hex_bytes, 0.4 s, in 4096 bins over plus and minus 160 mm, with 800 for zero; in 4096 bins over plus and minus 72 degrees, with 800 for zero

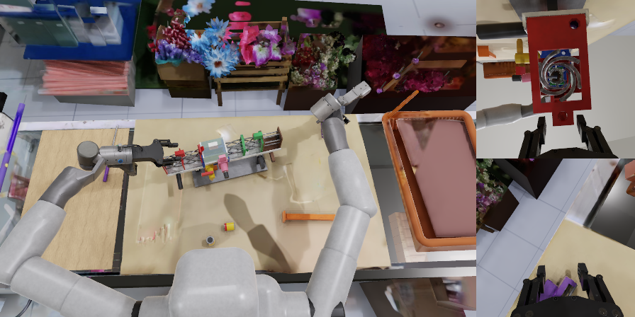R 394 1056 644, 48 79 38, 57 5 -82, 43. L -208 931 431, 90 38 23, -25 0 97, 43. Camera 1125, -1 92 40, 100 1 0

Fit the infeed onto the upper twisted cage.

7468657827577F184A655800800800800800800693
